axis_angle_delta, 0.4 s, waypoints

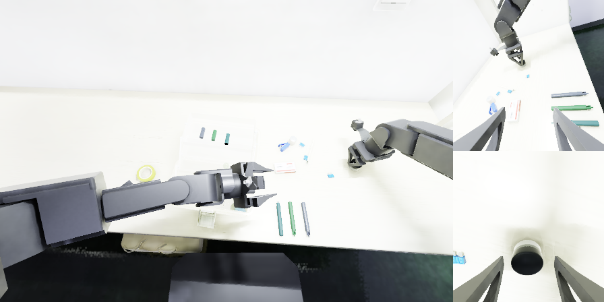R 543 -416 34, 1 0 -100, 26 -97 0, 57. L 410 -77 173, 20 -93 -31, -94 -9 -34, 55. Base. Camera 219 25 645, 52 1 -86, 0 -100 -1

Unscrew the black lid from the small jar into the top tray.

right position: -0.3 0.0 -0.3; rotation: 0.21 -0.53 -0.82 0.8; gripper: 5.6
left position: 0.0 0.0 0.1; rotation: 0.16 -0.55 -0.82 0.3; gripper: 5.6
base: 0.0 0.0 0.0
